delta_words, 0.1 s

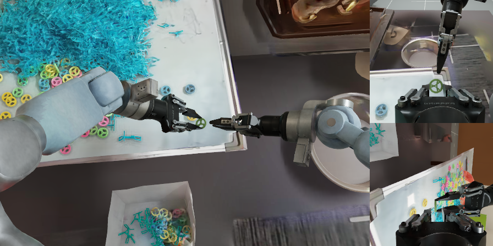R 75 1058 375, -88 43 19, -44 -90 -1, 21. L 35 1068 383, 72 69 2, 3 0 -100, 27. Camera 1158, 0 94 34, 100 0 0

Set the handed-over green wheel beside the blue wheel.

R left 4 down 2 away 1 open 1 L right 0 tipaway 0 close 11
